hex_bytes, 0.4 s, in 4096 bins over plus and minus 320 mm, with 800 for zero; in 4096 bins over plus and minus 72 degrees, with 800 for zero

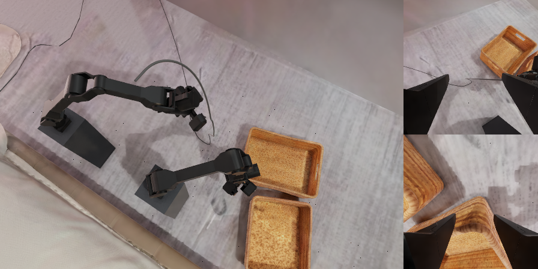R 190 1398 235, 21 98 4, -70 12 71, 56. L -14 1043 460, 54 80 27, 52 -7 -85, 80. Camera 1539, 0 95 32, 100 0 0

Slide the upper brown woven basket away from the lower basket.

7BC80584780B7DD813588800800800800800800118
